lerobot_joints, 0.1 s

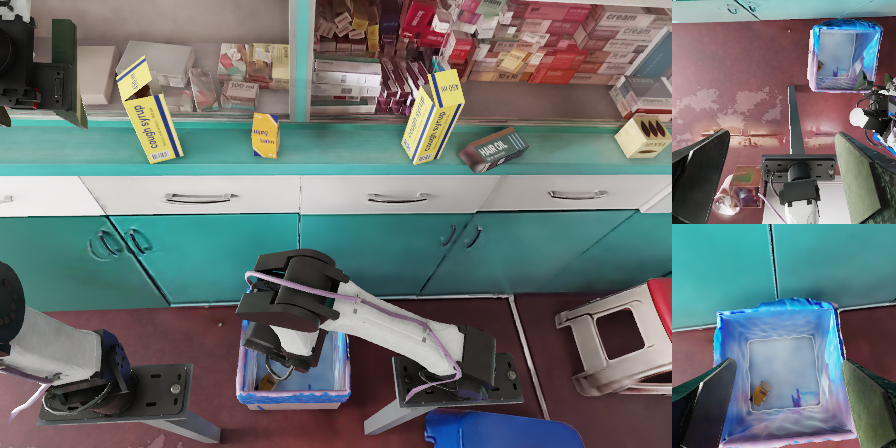R joints 72 163 56 36 60 67, 221 -15 671, 87 -11 -47, -12 -99 0, 87. L joints 10 85 111 -88 6 10, 271 309 1220, 48 -2 -88, -2 -100 1, 87. Camera -119 6 1611, 51 -11 -85, -5 -99 9
{"right_j1.pos": 71.8, "right_j2.pos": 162.9, "right_j3.pos": 56.4, "right_j4.pos": 36.4, "right_j5.pos": 59.7, "right_j6.pos": 66.9, "right_grip.pos": 100, "left_j1.pos": 10.5, "left_j2.pos": 85.2, "left_j3.pos": 111.1, "left_j4.pos": -88.2, "left_j5.pos": 5.9, "left_j6.pos": 10.1, "left_grip.pos": 100}

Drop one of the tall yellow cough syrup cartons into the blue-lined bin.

{"right_j1.pos": 71.3, "right_j2.pos": 162.5, "right_j3.pos": 55.6, "right_j4.pos": 37.6, "right_j5.pos": 59.3, "right_j6.pos": 65.7, "right_grip.pos": 100, "left_j1.pos": 10.5, "left_j2.pos": 85.2, "left_j3.pos": 111.1, "left_j4.pos": -88.2, "left_j5.pos": 5.9, "left_j6.pos": 10.1, "left_grip.pos": 100}
